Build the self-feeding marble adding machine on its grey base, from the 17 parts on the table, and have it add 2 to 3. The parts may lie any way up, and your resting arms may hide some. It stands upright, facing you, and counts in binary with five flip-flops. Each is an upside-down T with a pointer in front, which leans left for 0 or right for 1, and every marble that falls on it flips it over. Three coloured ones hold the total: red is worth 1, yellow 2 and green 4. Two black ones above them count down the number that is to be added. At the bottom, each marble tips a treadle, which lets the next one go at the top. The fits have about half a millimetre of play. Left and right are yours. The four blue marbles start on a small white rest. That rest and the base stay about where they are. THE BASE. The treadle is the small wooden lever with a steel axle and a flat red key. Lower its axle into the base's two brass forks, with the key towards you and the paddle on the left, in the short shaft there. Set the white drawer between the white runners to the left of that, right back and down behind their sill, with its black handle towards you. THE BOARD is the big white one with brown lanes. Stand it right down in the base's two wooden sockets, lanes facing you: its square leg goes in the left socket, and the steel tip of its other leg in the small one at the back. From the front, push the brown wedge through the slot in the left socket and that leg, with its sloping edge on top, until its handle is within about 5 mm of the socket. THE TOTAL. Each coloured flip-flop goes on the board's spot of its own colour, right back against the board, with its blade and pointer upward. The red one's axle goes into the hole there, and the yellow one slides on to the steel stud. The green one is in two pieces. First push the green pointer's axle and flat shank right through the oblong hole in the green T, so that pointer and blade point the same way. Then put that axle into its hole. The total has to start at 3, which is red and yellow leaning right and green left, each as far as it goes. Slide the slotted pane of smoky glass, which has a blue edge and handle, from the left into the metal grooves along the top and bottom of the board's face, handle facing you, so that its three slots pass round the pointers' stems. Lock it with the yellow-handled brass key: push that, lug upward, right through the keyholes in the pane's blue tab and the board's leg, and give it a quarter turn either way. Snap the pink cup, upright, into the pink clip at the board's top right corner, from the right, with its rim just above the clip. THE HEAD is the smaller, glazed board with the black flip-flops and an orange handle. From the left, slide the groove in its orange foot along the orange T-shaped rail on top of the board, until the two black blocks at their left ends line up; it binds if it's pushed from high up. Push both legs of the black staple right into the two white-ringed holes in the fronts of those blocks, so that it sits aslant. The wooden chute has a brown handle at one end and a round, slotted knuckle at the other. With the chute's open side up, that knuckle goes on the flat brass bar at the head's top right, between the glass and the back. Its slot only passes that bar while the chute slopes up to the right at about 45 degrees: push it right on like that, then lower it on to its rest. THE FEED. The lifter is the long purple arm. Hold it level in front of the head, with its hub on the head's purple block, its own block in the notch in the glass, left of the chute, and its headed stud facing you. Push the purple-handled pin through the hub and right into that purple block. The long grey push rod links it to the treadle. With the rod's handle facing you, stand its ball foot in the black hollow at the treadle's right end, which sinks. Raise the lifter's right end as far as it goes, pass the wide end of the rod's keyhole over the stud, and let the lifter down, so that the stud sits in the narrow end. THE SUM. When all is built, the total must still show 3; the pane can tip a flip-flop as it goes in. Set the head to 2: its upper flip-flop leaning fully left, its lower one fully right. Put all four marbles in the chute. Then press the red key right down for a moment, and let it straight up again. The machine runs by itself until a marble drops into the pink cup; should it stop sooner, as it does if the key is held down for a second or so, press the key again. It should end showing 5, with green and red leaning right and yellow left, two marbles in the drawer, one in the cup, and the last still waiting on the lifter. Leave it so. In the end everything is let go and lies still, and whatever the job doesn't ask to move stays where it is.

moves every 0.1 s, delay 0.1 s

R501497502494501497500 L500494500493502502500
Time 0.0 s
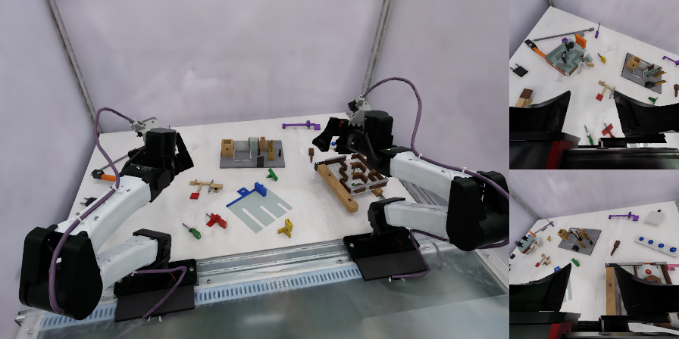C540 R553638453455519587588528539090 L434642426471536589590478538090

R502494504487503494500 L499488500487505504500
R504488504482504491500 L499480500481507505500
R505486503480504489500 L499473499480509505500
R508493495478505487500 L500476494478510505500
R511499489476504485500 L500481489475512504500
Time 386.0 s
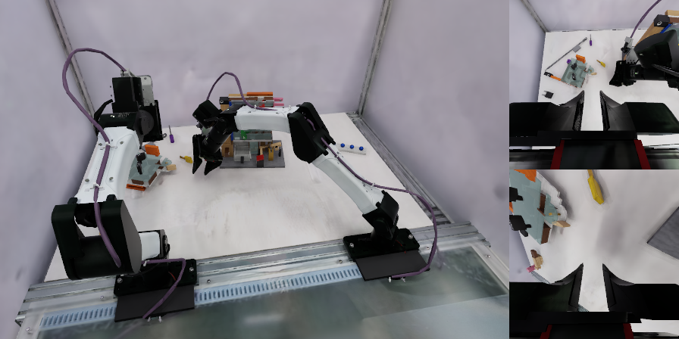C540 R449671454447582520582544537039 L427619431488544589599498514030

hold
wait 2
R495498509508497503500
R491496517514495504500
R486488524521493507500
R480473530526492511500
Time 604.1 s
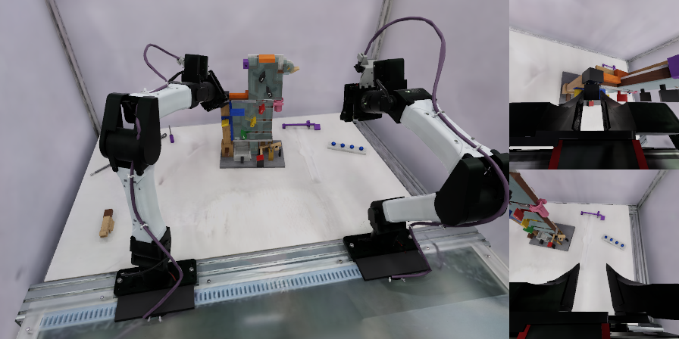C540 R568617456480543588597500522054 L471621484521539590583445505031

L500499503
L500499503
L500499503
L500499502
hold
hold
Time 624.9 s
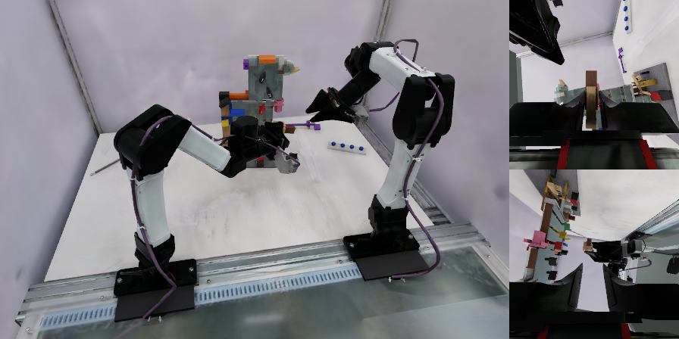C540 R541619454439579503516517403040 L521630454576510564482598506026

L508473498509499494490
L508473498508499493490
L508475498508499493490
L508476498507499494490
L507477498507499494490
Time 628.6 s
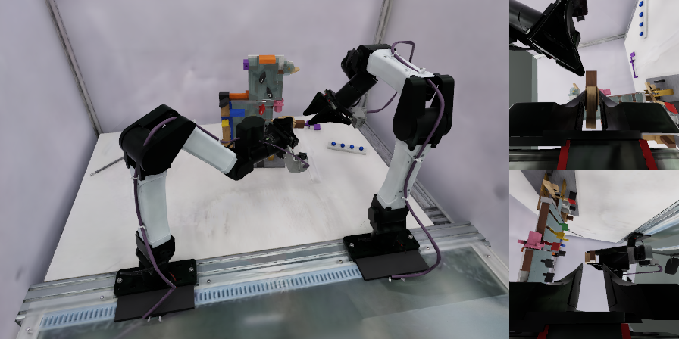C540 R538622453439579502518517403040 L525623451577501564487598515026

R489510502
R491508502
R491508501
R491508501
R492507500
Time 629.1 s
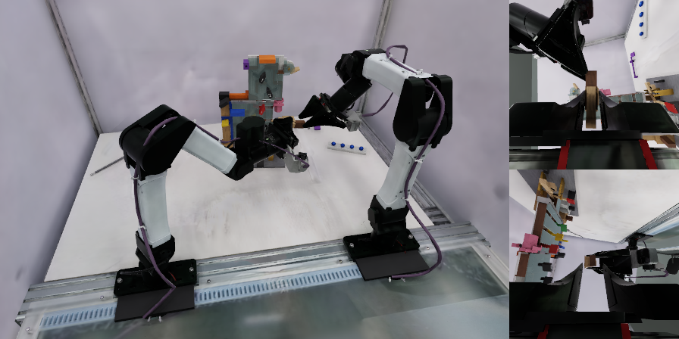C540 R535624453439579503517517403040 L525623451577501564487598515026

R493507500
R493507500
R494506499
R495505499
R497503500
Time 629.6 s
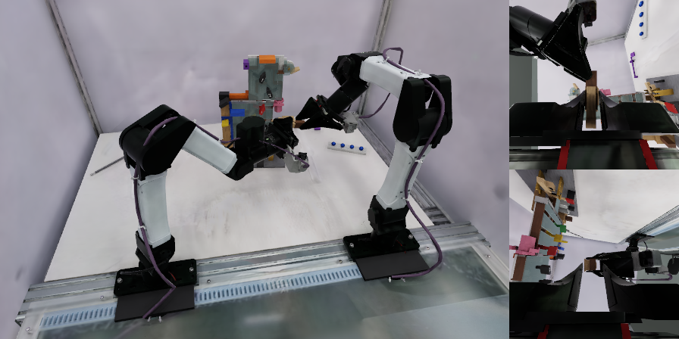C540 R533625453439579503517517403040 L525623451577501564487598515026

R498503499
R498504499
R498504499
R498503499
hold
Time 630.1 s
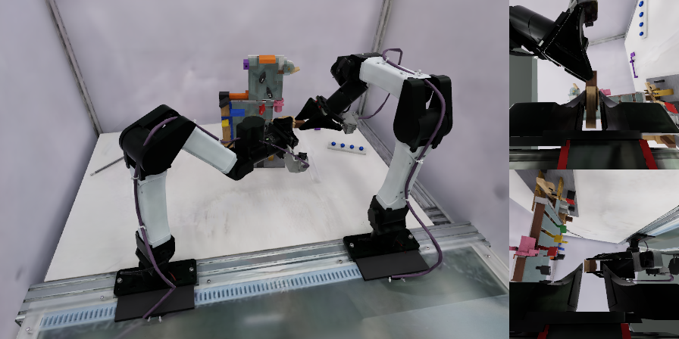C540 R533626453439579503516516403040 L525623451577501564487598515026

hold
hold
R500500500500500500460
R501500499500500500460
R501500499500500500475
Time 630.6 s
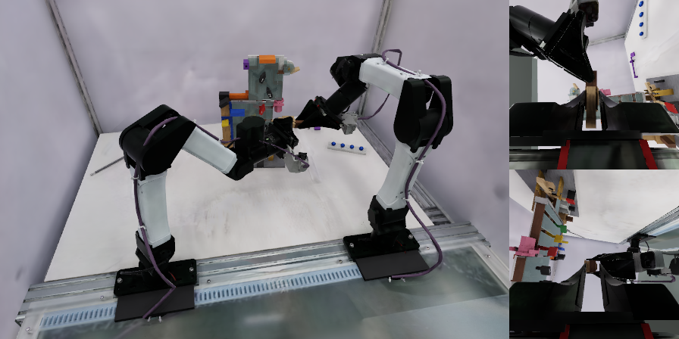C540 R532626453438579504516517403019 L525623451577501564487598515026

R501500499500500500489
R501500499500500500489
R501500499500500500489
R501500499 L500500500500500500527
R500500499 L500500500500500500527
L500500500500500500526
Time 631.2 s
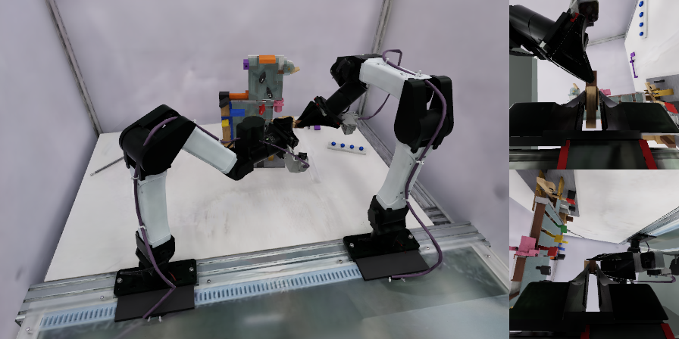C540 R532626453438579504516517403012 L526623451577501564487598515038

R500500500
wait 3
L495498494501499499500
L491496488
L490496487
L488497484
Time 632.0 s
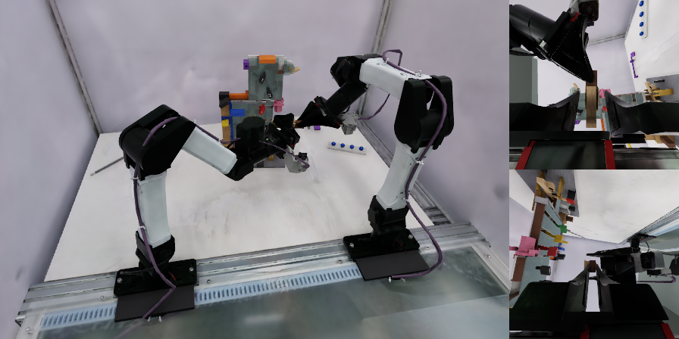C540 R533626453438579504516517403012 L525623450577501564487598515052

L488497484
L488501485
L489502486
L490503488
L491503488
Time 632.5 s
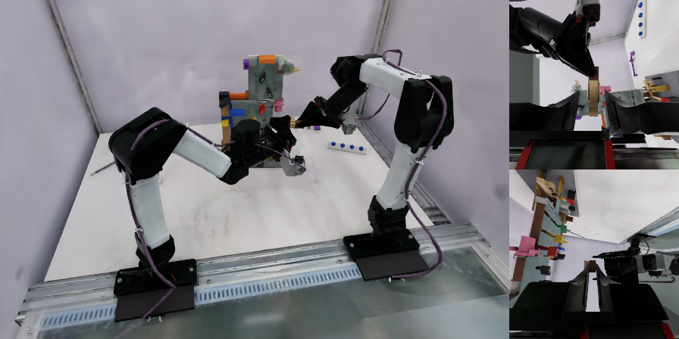C540 R533626453438579504516517403012 L522623446577500564487598515052

L491504488500500500500
L491504488
L492502490
L494501492
L496501494
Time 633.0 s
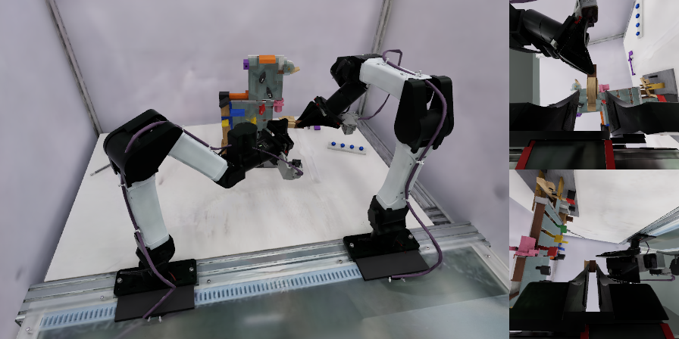C540 R533626453438579504516517403012 L521623444577500564487598515052

L496502495
L496502495
L496503495
L496502496
L498500497
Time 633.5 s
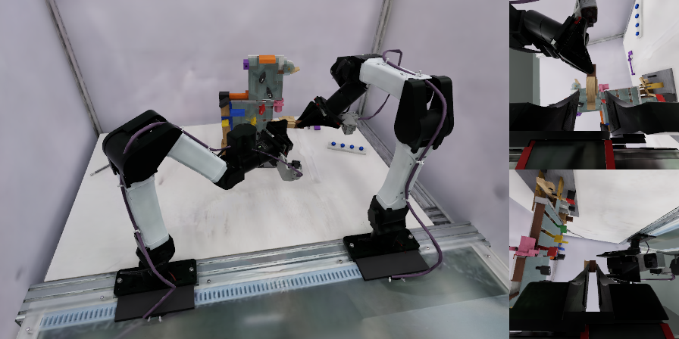C540 R533626453438579504516517403012 L520624443577501564487598515052

L499498499
hold
hold
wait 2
R502496504504500499490 L490502488498500502500
R503492508507499499490 L481502477497500502500
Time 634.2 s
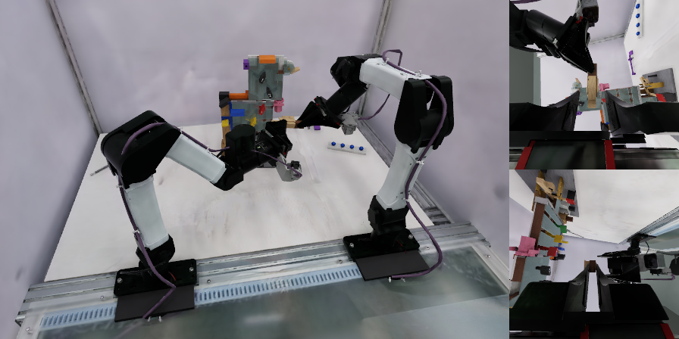C540 R533626453438579504516517403012 L519624442577500564487598516052

R504491509508499499490 L480502475497500503500
R504488511511498499490 L478502474497500502500
R505488511512498499490 L477510475495499502500
R506487513513498499490 L472519471493499503500
R505488512512498499490 L480518479493499503500
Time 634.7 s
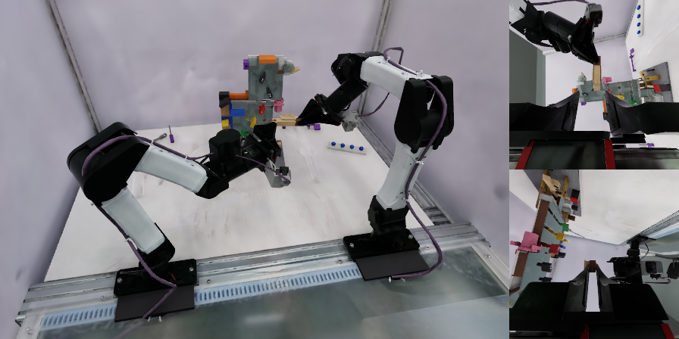C540 R533624455439579507517522404012 L509621430577499564489598516052

R505481517518496498490 L481515486488499499500
R506476521524494497490 L481518491483498496500
R509471525529493496490 L488515501477499493500
R511470528531493495490 L496507512474499490500
R512469527532493494490 L505506520472499489500
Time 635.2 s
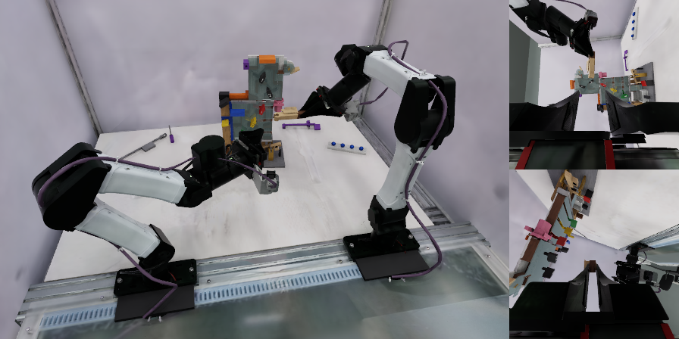C540 R535618460440578519523539411012 L503620425576499565498600503052

R512467527533493493490 L508504523471498489500
R512464527534493492490 L509506520471499488500
R513462527534493492490 L508509518470499489500
R514460527535494491490 L507509517470499488500
R515460527535494490490 L506507516470498488500
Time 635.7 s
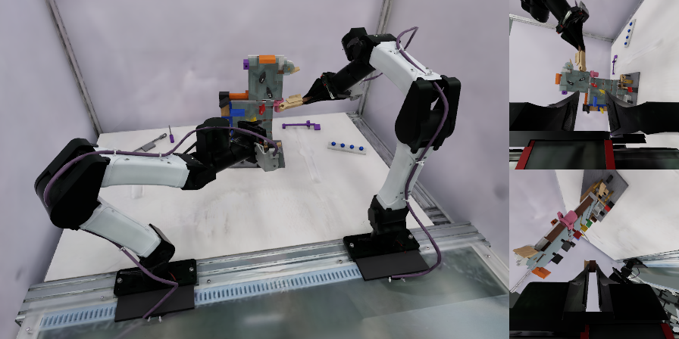C540 R538609466444574537533561428012 L504617432574505567516595475052

R516459526535495490490 L506506515471498488500
R516456526535495489490 L506506514471498488500
R517454526535496488490 L505507513472498488500
R518452525535497488490 L504507511472497488500
R519451525535497487490 L504507510473497488500
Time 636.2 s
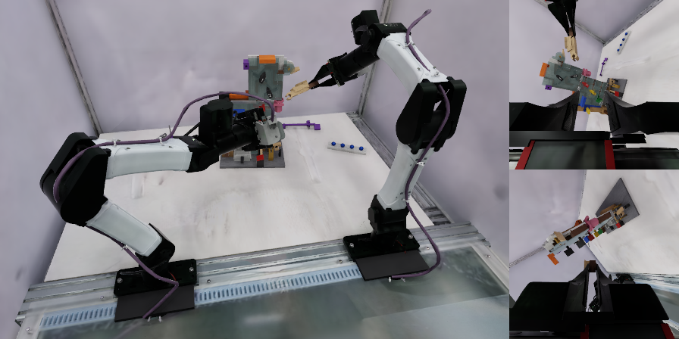C540 R542599472448567553543574449012 L504614436573510568532583454052

R520451524535498487490 L504505510473497488500
R520449524535499486490 L503504510473497488500
R519448524534499485490 L502504509473496488500
R519450529533500484490 L502503508473496488500
R519452534532501484490 L502503507473496488500
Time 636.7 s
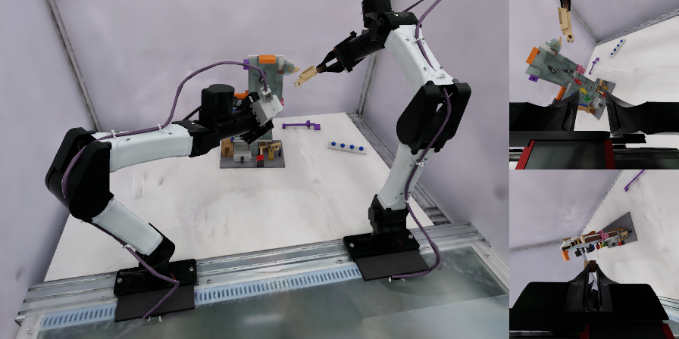C540 R547587477454556569555579473012 L504612439571515569548561437052

R512454540531501484490 L502503507473496488500
R504457545529500484490 L501503506474495488500
R500463546525500487490 L501503505474495487500
R498466543522501489490 L500502504474495487500
R498475531516501493490 L500501505473495487500
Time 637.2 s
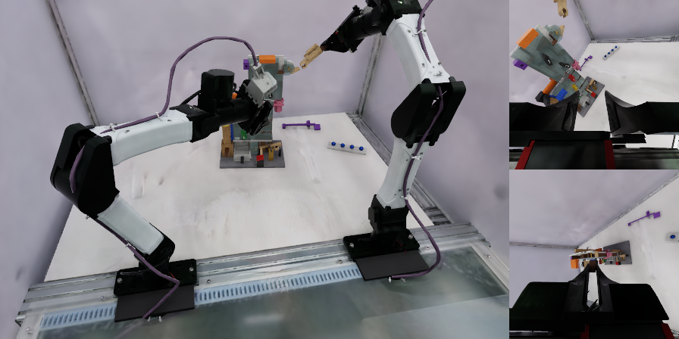C540 R550574486460542581566575494012 L504608440569520569561535429052

R500479522513502495490 L499499505473494487500
R501483514511502497490 L500498504473494486500
R501483512510501498490 L499499502472494486500
R500483511510501498490 L499499502472493486500
R499483511510501498490 L498499502472493486500
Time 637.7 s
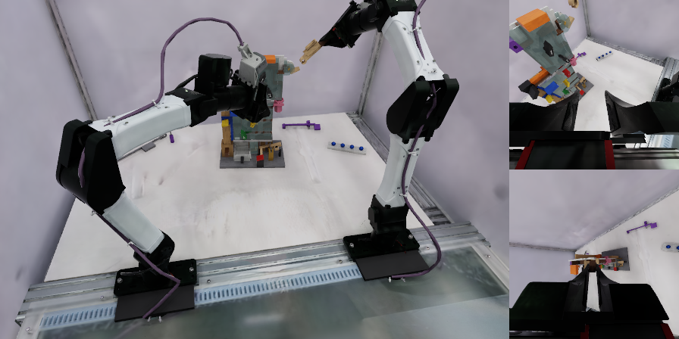C540 R549572490462540584570572498012 L502603442567526570572501430052

R499485510509501499490 L498498501472493486500
R499488509507500499490 L497498501472492486500
R500492507505500500490 L497497501472492485500
R500496505 L498497500472492485500
R501499502 L499496502472492485500
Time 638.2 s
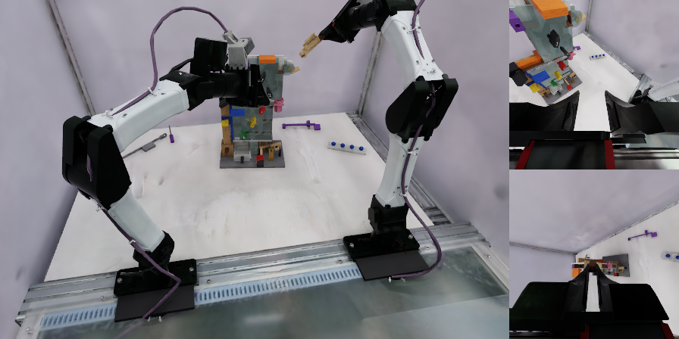C540 R549568493463533587571571503012 L501598442565530569576473441052

L500495504472492485500
R501503499 L510496515476492488500
R501504499 L519498525479492491500
R501504499 L524502528482494494500
R501504499 L524509530486495497500
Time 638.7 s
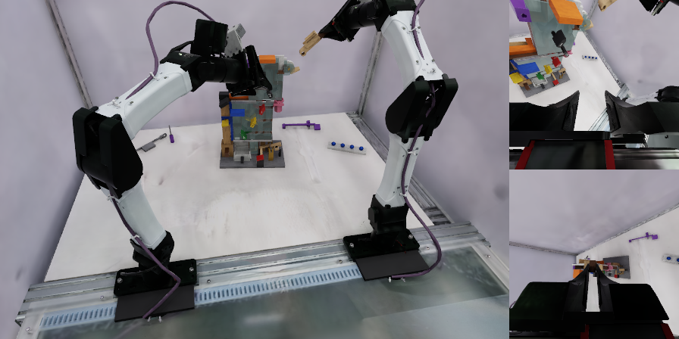C540 R549568493463532587570571504012 L505591449564535568574446459052

R500504499 L523512525489497499500
R500502498 L522511522493499500500
R500501498 L520508520495499501500
R500499498 L516508517496500501500
R500500498 L513507515497500501500
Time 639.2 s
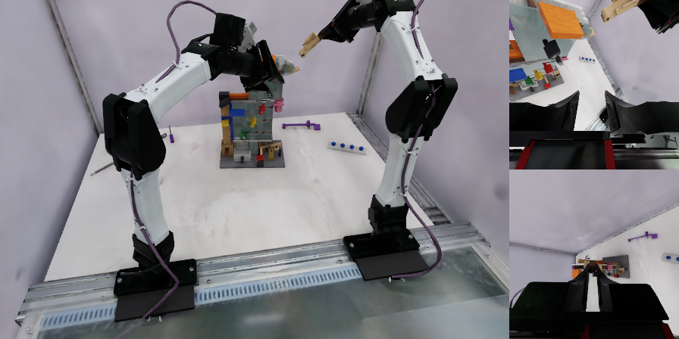C540 R549569493463533587570571504012 L512593456563538567573442464052

R500499498 L510507513
L509507512498500502500
L509506511499501502500
L509507510
L508507510
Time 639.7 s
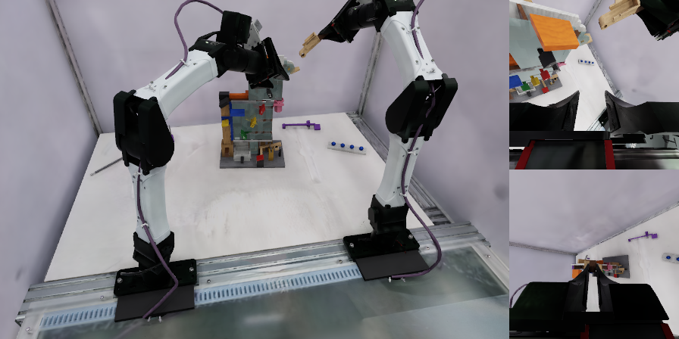C540 R549569493463533587571571504012 L515592460564538567573441464052

L507507510
L506508508
L504509505
L503510504
L503509504
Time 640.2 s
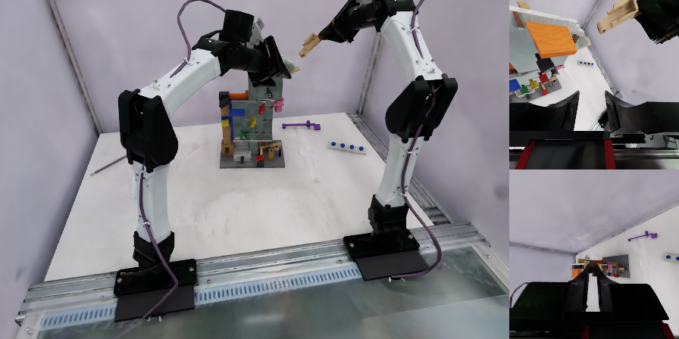C540 R549569493463533587571571503012 L516592462564537568573441464052

R500498499 L503509504
R500498499 L503509503
R500498499 L501508501
R500498499 L500504500
R500498499
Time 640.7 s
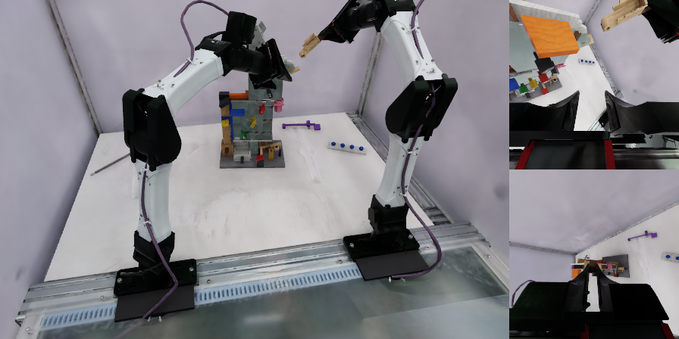C540 R549569493463533586571571503012 L517595463563541566574442466052

R500498499 L500498500
R500498499 L500498501
R500498499 L500498501
R500498499
hold
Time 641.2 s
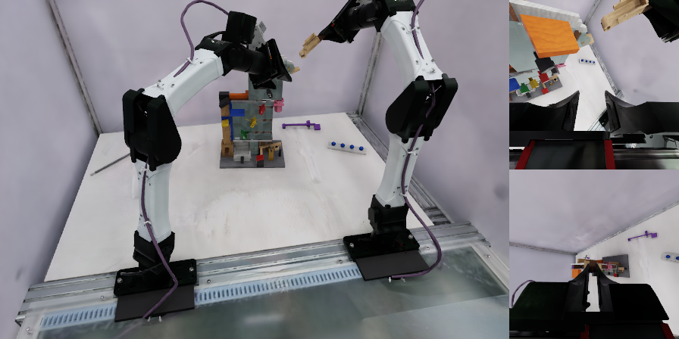C540 R549569493463533587571571503012 L517594463563540566574442465052

hold
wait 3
R498503501
R496505501
R496505501
R494505502
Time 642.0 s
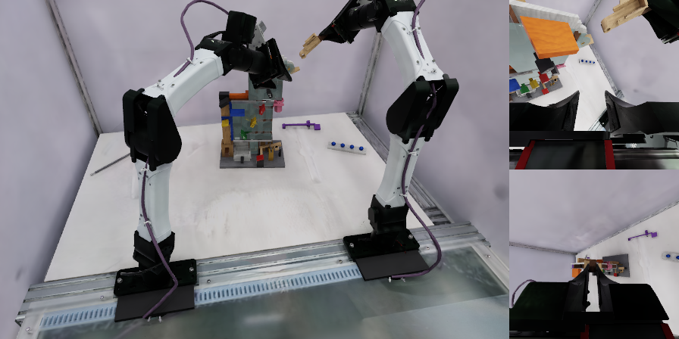C540 R549569492463534586570571503012 L517594463563540566574442465052

R492504503
R492504503
R494502503
R496500503
R498498503
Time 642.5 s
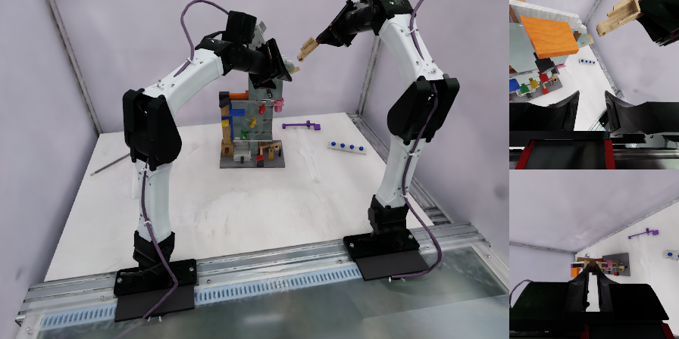C540 R547572492462534586570571502012 L517594463563540566574442465052

R497498502
R497499502
R497499502
R498499502
R499499502
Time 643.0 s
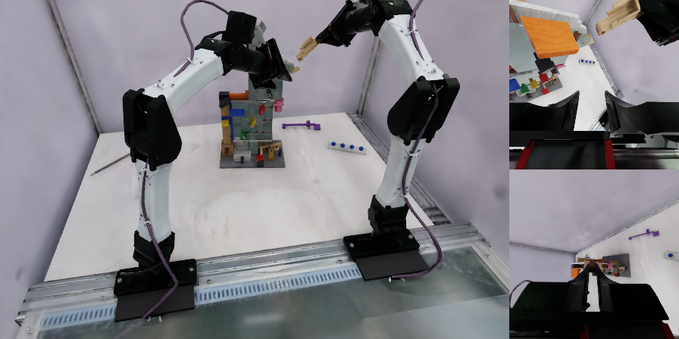C540 R547571492462533586570571503012 L517594463563540566574442465052

hold
hold
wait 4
R498503500
R496505500
R495507500
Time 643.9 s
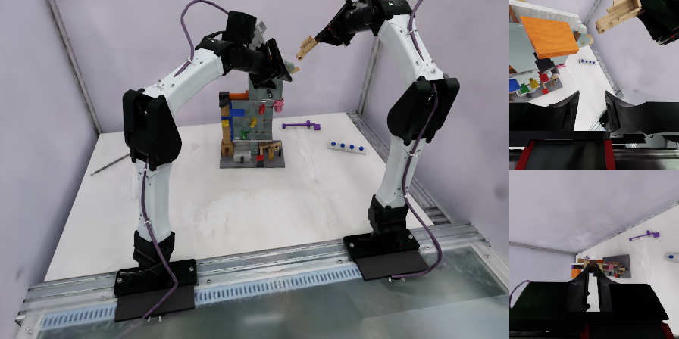C540 R546571493462533587570571504012 L517594463563540566574442465052

R495506500
R498500499
R500496499
R501494498
R501495498
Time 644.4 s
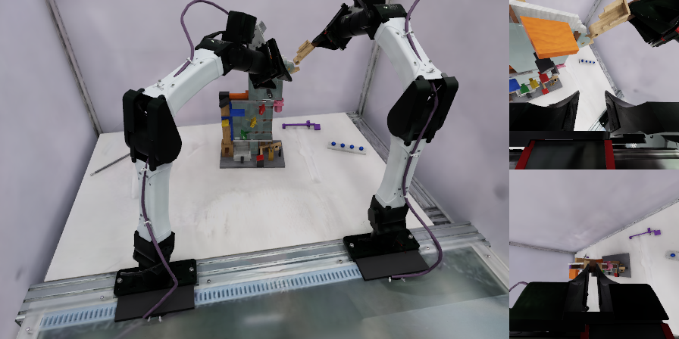C540 R545574493462534586571571503012 L517594463563540566574442465052

R501496498
R501497499
R501497499
hold
hold
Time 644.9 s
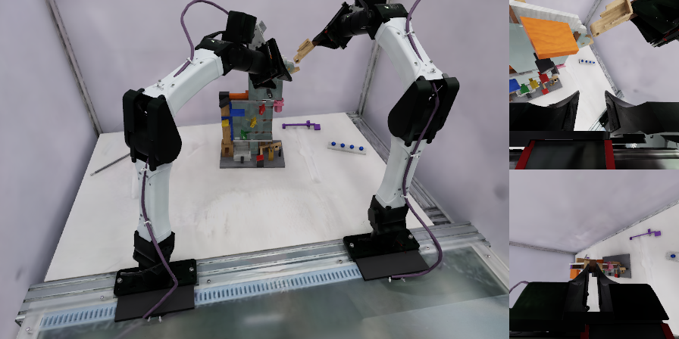C540 R545573493462533587570571503012 L517594463563540566574442465052

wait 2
R499501500
R498502500
R497503500
R496504500
R497503501
R498502501
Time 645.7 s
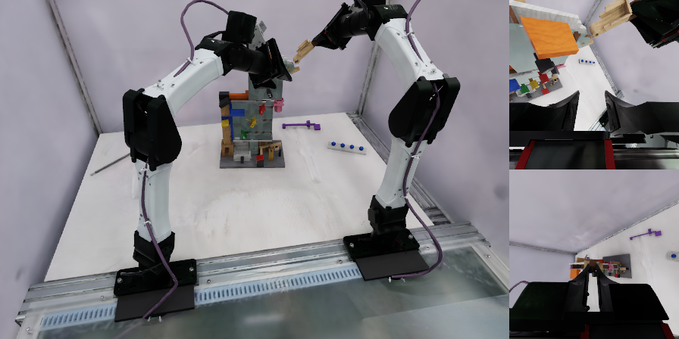C540 R544574493463533587570571503012 L517594463563540566574442465052

R499502501
R499502501
R499502501
R499502501
hold
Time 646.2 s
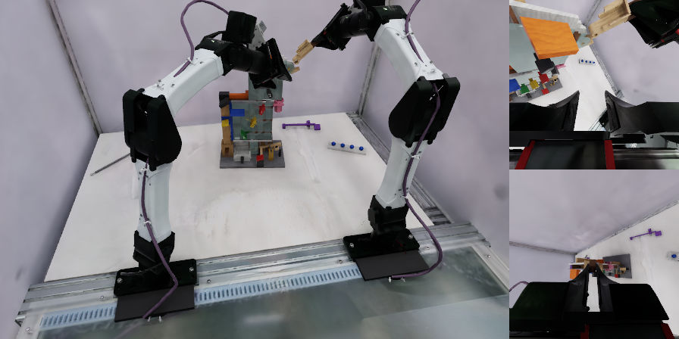C540 R544574493463533587570571504012 L517594463563540566574442465052

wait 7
R499502500
R498503500
R497503500
R497502500
R498499500
R500498500
R501497499
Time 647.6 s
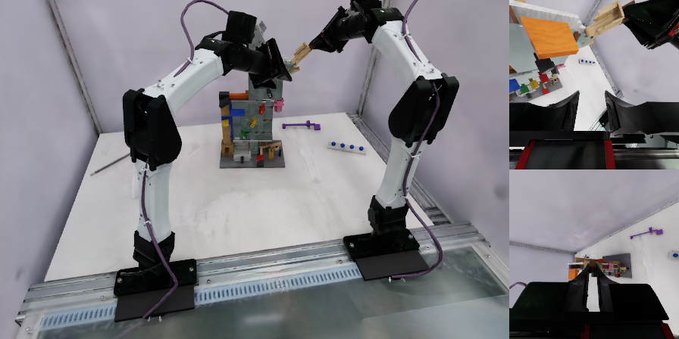C540 R543576493462534586571571503012 L517594463563540566574442465052

R501497499
R501497499
R501496499
R501496499
R501496499
R501496499
R501497499
hold
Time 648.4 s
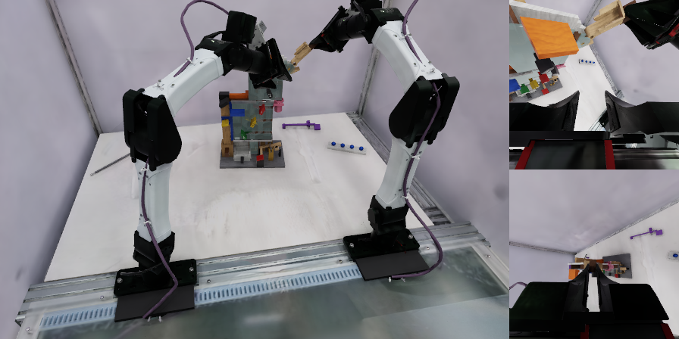C540 R543575493463533587570571503012 L517594463563540566574442465052

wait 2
R498502500
R497503500
R496505500
R495506500
R496505500
R498504501
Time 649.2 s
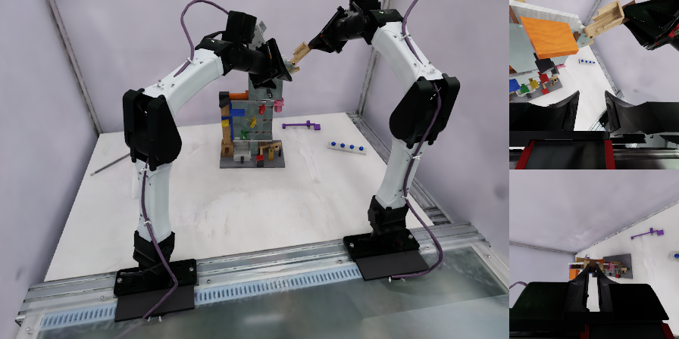C540 R542576493462533587570571504012 L517594463563540566574442465052

R499502501
R500503501
R500503500
R500503500
R500503500
R500502500
hold
